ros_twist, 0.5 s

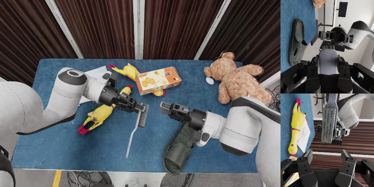R 439 -90 225, 33 94 -9, 0 9 100, 61. L 429 4 224, -33 -93 -15, 4 -17 98, 35. Camera 232 -6 890, 37 1 -93, 5 -100 0

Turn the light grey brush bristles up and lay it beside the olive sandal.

right_twist: {linear: {x: 0.005, y: 0.007, z: -0.001}, angular: {x: 0.21, y: 0.13, z: 0.00}}
right_gripper: {position: 0.061}
left_twist: {linear: {x: -0.002, y: 0.003, z: 0.001}, angular: {x: -0.26, y: 0.09, z: -0.01}}
left_gripper: {position: 0.000}
